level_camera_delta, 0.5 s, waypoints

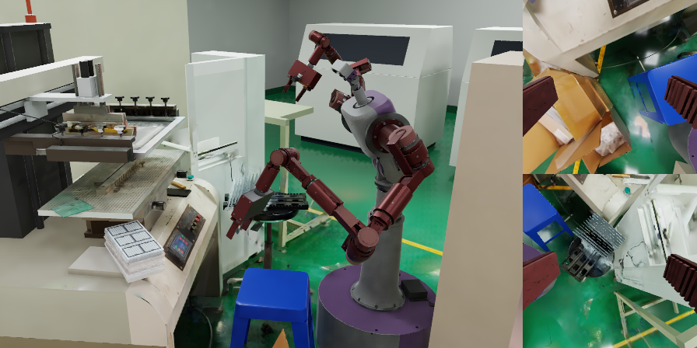R 150 413 2282, -54 84 -8, -57 -29 77, 92. L -79 708 1386, -45 89 8, 44 14 89, 92. Camera 822, 0 34 94, 100 0 0

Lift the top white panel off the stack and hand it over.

L388477461460542536500
